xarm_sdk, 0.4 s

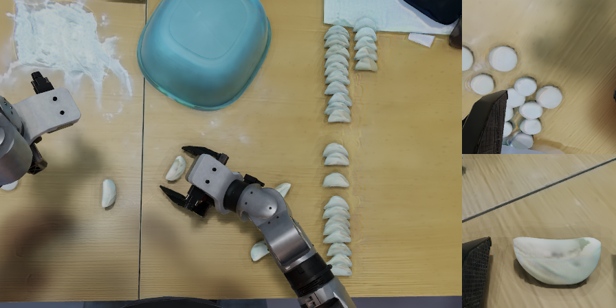R 256 3 19, 42 78 -46, 88 -48 -1, 67. L 272 205 111, 0 -2 -100, -86 -51 1, 56. Camera 135 4 865, 17 -10 -98, 0 -99 10
right.set_servo_cartesian([255.7, 3.1, 19.0, -178.2, -62.5, 60.0])
right.set_gripper_position(694)
left.set_servo_cartesian([271.9, 205.2, 110.6, 179.3, -0.8, -59.5])
left.set_gripper_position(575)

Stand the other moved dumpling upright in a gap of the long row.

right.set_servo_cartesian([256.1, 4.8, 17.8, -178.2, -62.5, 60.3])
right.set_gripper_position(602)
left.set_servo_cartesian([271.8, 205.5, 110.4, 179.3, -0.8, -59.4])
left.set_gripper_position(584)
